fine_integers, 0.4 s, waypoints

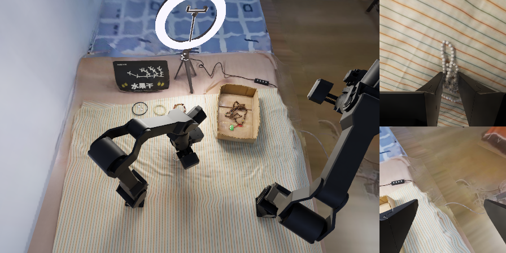R 271 -386 301, 63 -36 -69, -47 -88 3, 86. L 190 84 12, 1 -1 -100, -86 -50 0, 15. Camera -138 40 831, 47 2 -88, 7 -100 2
27114,-38650,30101,26260,-6430,11168,8600,18985,8445,1246,27230,-15630,145,1468

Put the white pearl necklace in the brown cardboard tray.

27096,-38657,30078,26264,-6369,11181,8600,18995,8480,2075,27239,-15631,52,0
